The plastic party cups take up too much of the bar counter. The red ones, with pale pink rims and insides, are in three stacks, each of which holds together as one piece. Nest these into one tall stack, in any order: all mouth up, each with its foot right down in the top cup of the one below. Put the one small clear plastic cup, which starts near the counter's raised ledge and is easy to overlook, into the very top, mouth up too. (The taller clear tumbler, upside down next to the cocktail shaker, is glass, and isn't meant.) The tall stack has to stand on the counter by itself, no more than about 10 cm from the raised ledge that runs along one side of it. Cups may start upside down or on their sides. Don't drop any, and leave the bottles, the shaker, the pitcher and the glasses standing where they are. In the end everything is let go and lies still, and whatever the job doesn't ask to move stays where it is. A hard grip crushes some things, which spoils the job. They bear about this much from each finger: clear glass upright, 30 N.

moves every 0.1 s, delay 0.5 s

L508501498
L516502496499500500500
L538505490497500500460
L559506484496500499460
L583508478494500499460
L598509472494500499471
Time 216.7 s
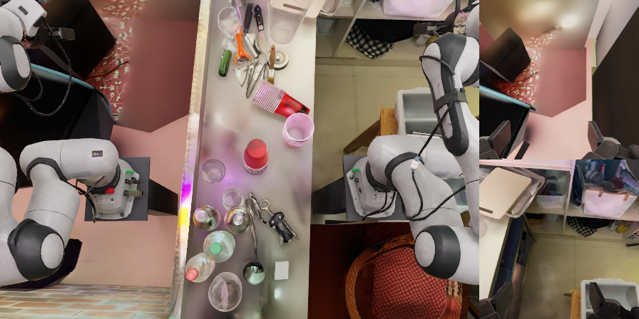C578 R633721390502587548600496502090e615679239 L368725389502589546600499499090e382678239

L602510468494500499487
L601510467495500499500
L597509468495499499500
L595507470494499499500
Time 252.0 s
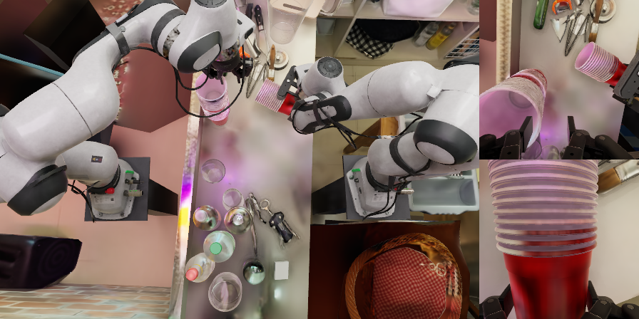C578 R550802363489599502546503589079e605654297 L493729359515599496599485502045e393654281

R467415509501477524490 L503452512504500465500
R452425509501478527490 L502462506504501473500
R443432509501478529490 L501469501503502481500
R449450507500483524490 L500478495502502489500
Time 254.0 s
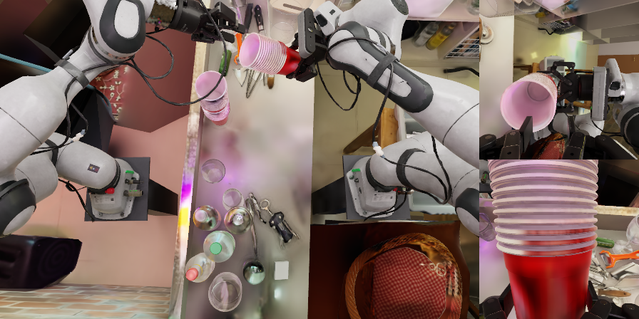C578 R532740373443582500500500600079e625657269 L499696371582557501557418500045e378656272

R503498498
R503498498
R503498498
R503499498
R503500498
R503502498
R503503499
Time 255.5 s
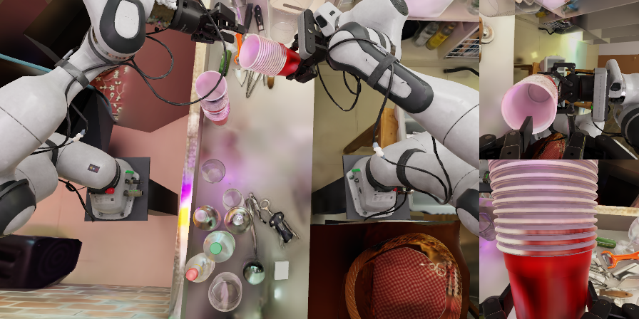C578 R532740372443582500499500600079e625657269 L499697371582557501557418500045e378656272

L531518498
L544526498502498500500
L551532500
L552533502
L545526504
L537518505
L525509504
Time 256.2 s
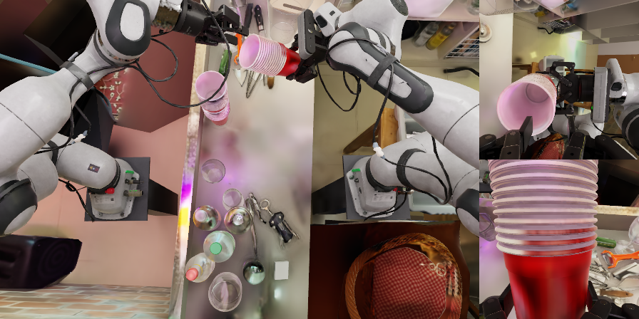C578 R532740371443582500500500600079e625657269 L503699371582557501557418500045e379655273

L516502503
L510497501
L507495499
L506496498
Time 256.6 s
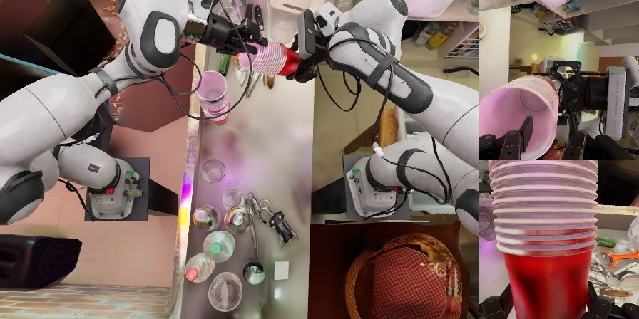C578 R533740372443582500500500600079e625657268 L515709370582558502558418501045e384653280

L506497498
L505498498501499499460
L504499498500499499460
L502500499500500500460
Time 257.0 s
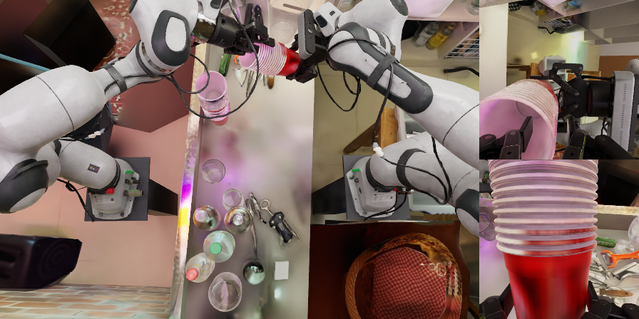C578 R533740372443582500500500600079e625658268 L519711371582557501557418501045e387652284

L501501500500500500471
L500501500500500500487
L500500500500500500488
L500500500500500500488
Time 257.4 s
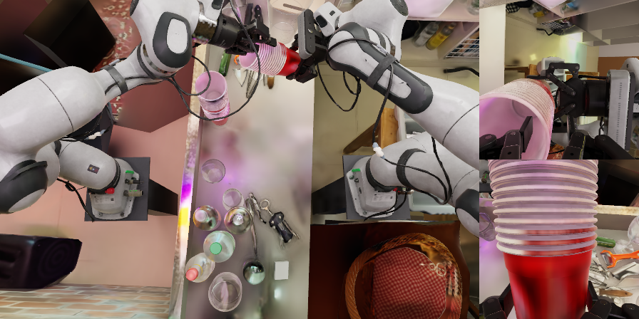C578 R533740372443582500500500600079e625658268 L520710370582557503557418500029e386652284

L500500500500500500488
hold
hold
hold
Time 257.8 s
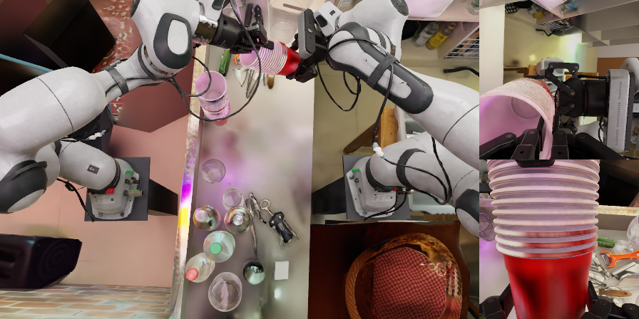C578 R533740372443582500500500600079e625658268 L520710371582556503557418500012e386652284

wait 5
R500500500500499500514
R501499500500499500510
R505493500500499500510 L497498500
R510487500500499500506 L494496499
R522473499 L485488499500500501490
R535460498 L475481498500500502490
R539458488500498496500 L466469494499499508490
R537462477501497494500 L458458490498497514490
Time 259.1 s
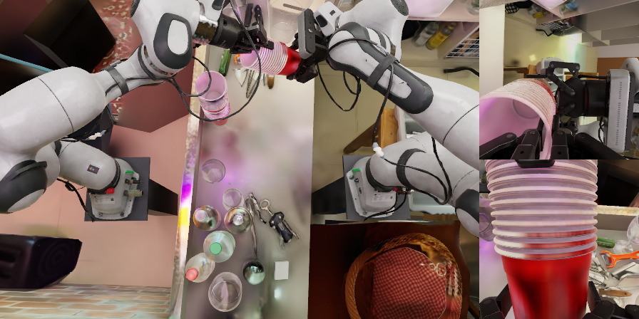C578 R532739372442582501500499600086e625658268 L520710371582557503557418500011e386652284

R522484459503495491500 L455445484497494525490
R509505446504494488500 L454438480496492533490
R497525433505492485500 L457441480496491538490
R490540423505490483500 L461448484496490540490
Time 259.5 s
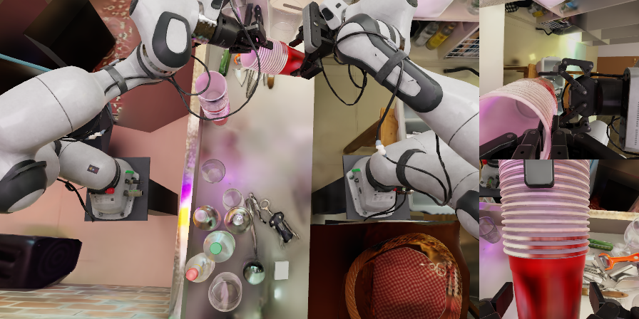C578 R536730372441581499498500600089e626660265 L518709370582558501558418500010e386653282

R487547419506489483500 L466463489496490542490
R487548420506489483500 L469473494495489543490
R480545430507489484460 L473486500494490540490
R472542440506490485460 L476493504493490536490
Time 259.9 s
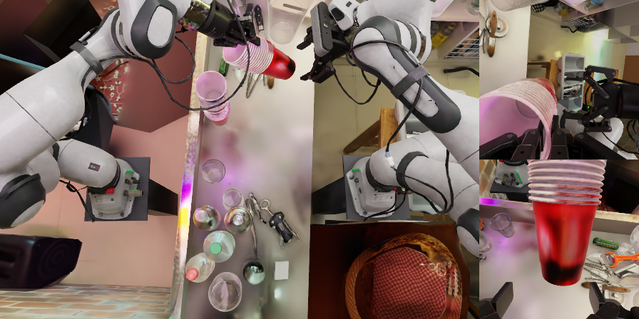C578 R537724359447585496492499600089e629665256 L507693364563578501578437504010e385654277

R456540455506490487460 L478504508494492527490
R442538464504489487460 L477512509495493520490
R427536471502488487470e439454555 L479514510497494513490
R418536475499488486477 L478513508500494509490
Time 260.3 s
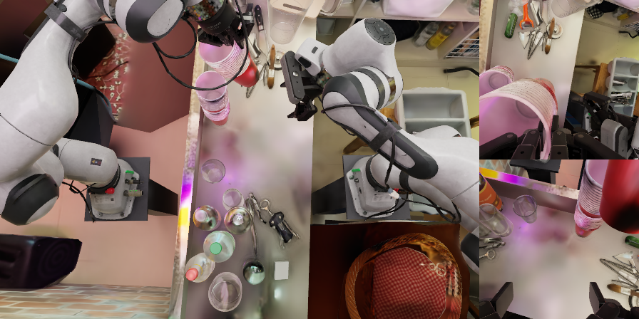C578 R528737334463593494478498598089e632670250 L497685356524597503596475511010e391653282

R416537480498488485490 L481506506503495507490
R415537481497488486500 L482501504504495506490
R427537483496490489500 L482500504505495506490
R446524487494493494500 L482500504505495506490
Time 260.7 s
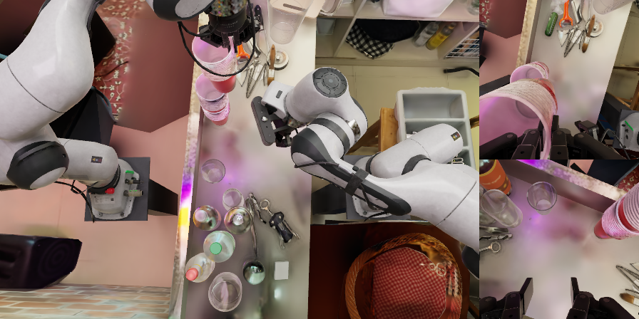C578 R515748319477597501468491594036e627668252 L494688356503600496599498515010e396652296

R460516490494495497500 L482500504505495506490
R471511493496496498500 L482500505505495506490
R474526490499496497500 L484500503504495505490
R475542486502496497500 L488500502503496503490
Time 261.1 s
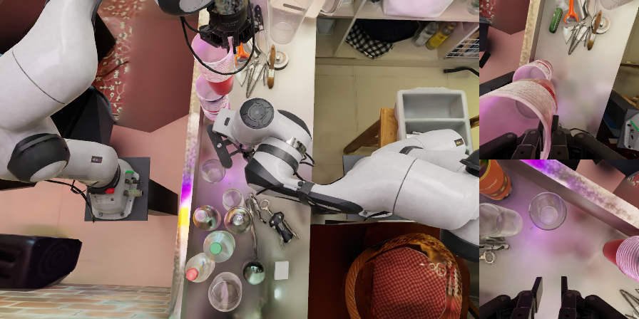C578 R496760314492600505458492590026e609660266 L494690357502600495599499515010e397652299

R478553486504496497500 L493501501502498501490
R479560490507496496500 L496502501
R482552500509496497500 L499502501
R482541505508497498500 L502501501
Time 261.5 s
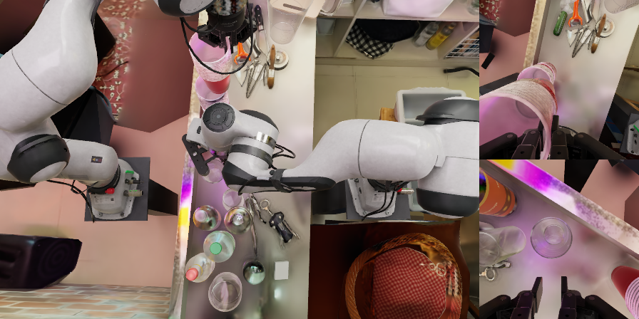C578 R482767308496600496453501588026e594657283 L491690358499600497598502518010e397652298

R484523509506497499500 L503501501
R487509510504497500500 L504500502
R490500511502497501500 L504500501
R492496509 L503499501
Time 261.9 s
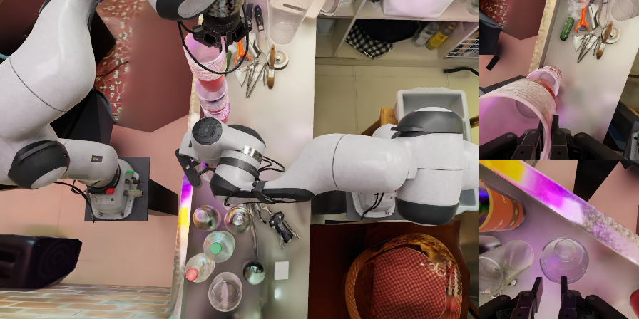C578 R478779300499600494452505588026e586661280 L489690358497600500598503520010e397652295

R494496508 L503499500
R495497508 L502500499
R496498507 L502500499
R498499506 L502500499
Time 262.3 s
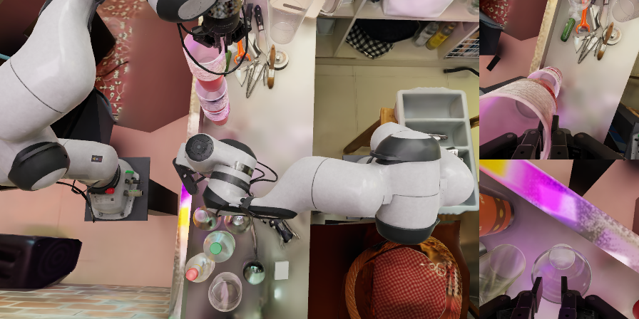C578 R476788299501600500452501588026e579667272 L489690358497600500598503521010e397652295

R499500503
hold
hold
hold
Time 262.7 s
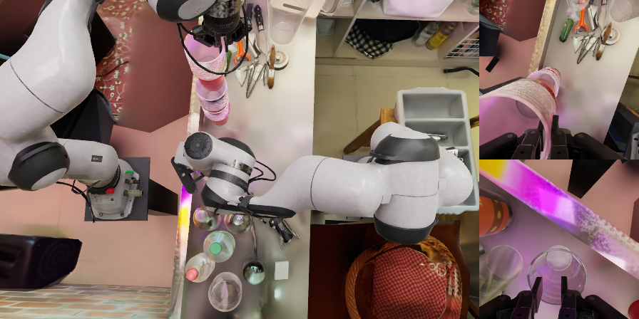C578 R474787301500600499450500587026e579667272 L489690358497600500598503519010e397652295

hold
hold
hold
hold
